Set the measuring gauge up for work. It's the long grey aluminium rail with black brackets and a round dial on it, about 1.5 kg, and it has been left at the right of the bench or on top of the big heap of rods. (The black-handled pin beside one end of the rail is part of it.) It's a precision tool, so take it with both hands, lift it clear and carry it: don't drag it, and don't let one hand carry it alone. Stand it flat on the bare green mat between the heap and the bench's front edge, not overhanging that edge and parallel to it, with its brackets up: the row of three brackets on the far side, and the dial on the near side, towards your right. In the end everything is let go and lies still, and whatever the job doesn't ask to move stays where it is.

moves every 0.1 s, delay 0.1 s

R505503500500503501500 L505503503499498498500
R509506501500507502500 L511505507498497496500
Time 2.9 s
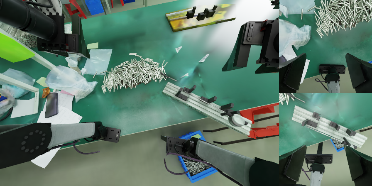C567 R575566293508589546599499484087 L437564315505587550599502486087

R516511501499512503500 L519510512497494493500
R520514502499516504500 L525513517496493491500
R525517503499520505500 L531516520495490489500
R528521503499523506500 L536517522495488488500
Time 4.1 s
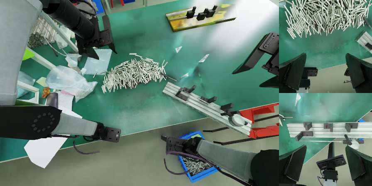C567 R593579291517591537579510440087 L462576325516591538597479510087

R525520495500520504500 L534517511493487492500
R522518495500518503500 L530515509494489493500
R523519494499519503500 L533517508493488493500
R524519494499520504500 L535518508493487493500
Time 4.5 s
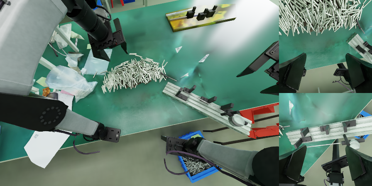C567 R599584289520592534568512428087 L471580327518592534594474520087

R522518493499518503500 L532516506494489494500
R523520490499519504500 L534519505493489494500
R523521489499520504500 L536521504492487494500
R521518490499518503500 L532518504493489495500
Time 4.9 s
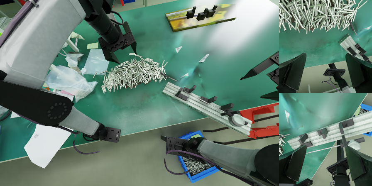C567 R606589286522593530553515417087 L481585328520593530591471531087

R521521489499519503500 L534521502492488495500
R521522488499520504500 L535522501491487495500
R520520488499518504500 L531519501492488496500
R521521486499520504500 L534522499492488496500
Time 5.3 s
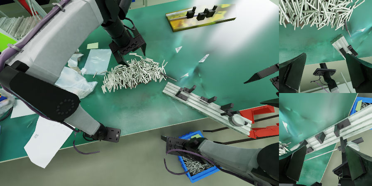C567 R612594282523594526537517408087 L492591328521595525586470541087

R521523485499520504500 L536523498492487496500
R518521486499518503500 L532520497493489497500
R519522484499519503500 L534523496492488497500
R519523483499520504500 L534526495491487498500
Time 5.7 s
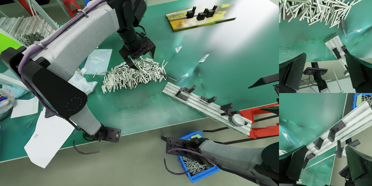C567 R617600278524594523520518404087 L502596327522595521581470551087

R517521484499519504500 L530524495492488498500
R517523482498519504500 L532526493491488499500
R516525481498520504500 L533527491491487499500
R514523482499518504500 L529525492491488499500
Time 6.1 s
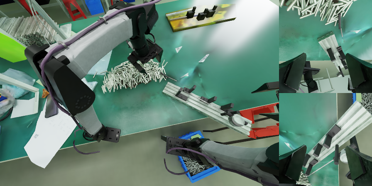C567 R622605273524595519502519402087 L512603325522596516575473560087

R514524479499519504500 L530527490491488500500
R514525478499520504500 L530529488491487500500
R512523480498518504500 L528527488492488500500
R512525479498519505500 L529529485491488501500
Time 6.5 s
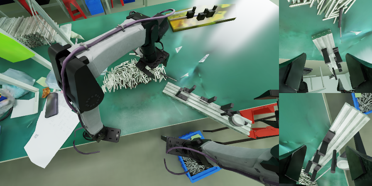C567 R626612267524596515484519403087 L521610321521597511569477569087

R511526478498520505500 L529531485491487502500
R509525479498518505500 L525530486491487502500
R507525479498517506500 L523530486492488502500
R506523482498515505500 L519526487493489502500
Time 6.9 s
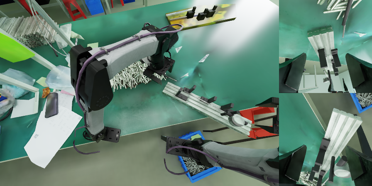C567 R629618262522597511467518407087 L530618317519598507562483577087

R504522483498514505500 L516525488494490503500
R502519485497512505500 L512524489494492503500
R501518488497510505500 L508523490494493504500
R500517489497508505500 L505521492495495504500
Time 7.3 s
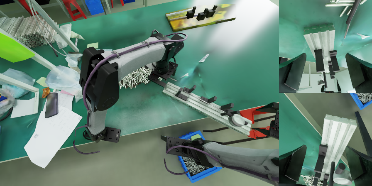C567 R631622258520598509457517411087 L534622314518598505556486582087

R498516490497507505500 L503520493495496504500
R497515490497506505500 L503518493495497504500
R497514490497505505500 L503517492496497504500
R497515490497505505500 L503515492496497503500
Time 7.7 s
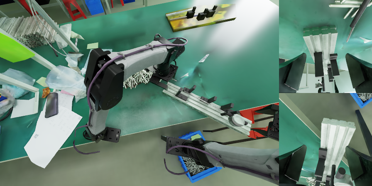C567 R631625257518598508453516413087 L535626313516599503554489584087

R496515490497505505500 L504514493496497503500
R495513491497505505500 L502514494497498503500
R495510492497504504500 L500513494497498503500
R495509493497503504500 L499510495497499503500
